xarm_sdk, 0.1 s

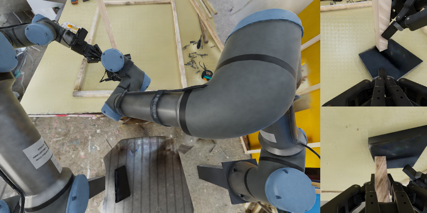R 651 141 53, 67 12 -73, -18 98 0, 25. L 678 223 11, -19 -76 -63, -98 20 5, 0. Camera 116 -9 648, 37 -8 -93, -9 -99 5
right.set_servo_cartesian([650.7, 141.1, 53.5, -179.8, 42.9, -169.5])
right.set_gripper_position(242)
left.set_servo_cartesian([677.9, 223.2, 11.1, 175.3, -51.1, -98.1])
left.set_gripper_position(0)

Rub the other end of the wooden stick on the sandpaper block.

right.set_servo_cartesian([650.0, 147.1, 52.5, -179.7, 42.7, -169.5])
right.set_gripper_position(0)
left.set_servo_cartesian([675.9, 223.1, 8.2, 174.8, -51.1, -97.9])
